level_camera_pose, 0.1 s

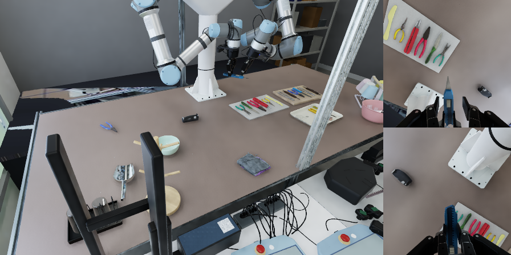R 259 516 1400, 0 100 0, 48 0 88, 25. L 332 492 1354, -28 94 17, -50 0 -86, 52. Camera 789, 0 56 83, 100 0 0
R565629600500600500548500588025 L583623589472594517450500414052

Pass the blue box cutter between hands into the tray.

R565629600500600500548500588000 L579620592470594516452500412052
